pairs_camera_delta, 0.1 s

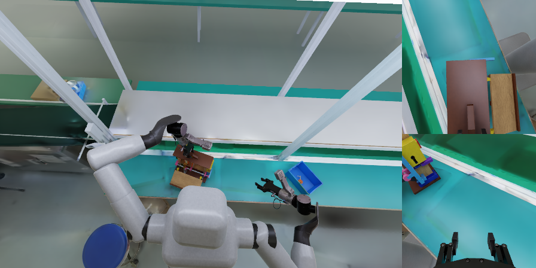R 363 295 1026, -54 -20 82, 81 -39 44, 48. L -59 114 984, 22 56 80, -36 81 -47, 30. Camera 1196, 2 -49 -87

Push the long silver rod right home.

R: position x=+0 y=+0 z=+0 grip=+1 | L: position x=-3 y=-10 z=-12 rotation rx=+0.1 ry=+0.3 rz=-0.3 grip=+1
